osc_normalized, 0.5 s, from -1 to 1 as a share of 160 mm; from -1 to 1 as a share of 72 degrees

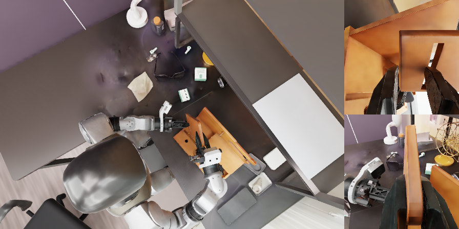R 256 -21 227, 26 95 -16, 96 -27 -7, 9. L 256 40 110, 86 -49 -15, -3 -34 94, 26. Camera 157 -12 875, 8 14 -99, 86 -50 0

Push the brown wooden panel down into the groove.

[0.004, -0.003, 0.007, -0.002, 0.000, 0.000, 1.00, -0.001, 0.007, -0.005, 0.000, 0.001, 0.000, 0.01]
